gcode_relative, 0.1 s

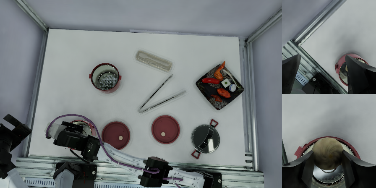R 185 344 96, 23 77 -60, 96 -28 0, 50. L 170 488 256, 44 46 -77, 72 -69 0, 89. Camera 197 -1 1009, 21 1 -98, 6 -100 0

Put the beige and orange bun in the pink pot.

T1 G91 G1 X-0.1 Y-0.1 Z-2.6 A-0.2 B0.2 C0.1 S8.6
T2 G91 G1 X0.0 Y0.0 Z0.0 A0.0 B0.0 C0.0 S90.4
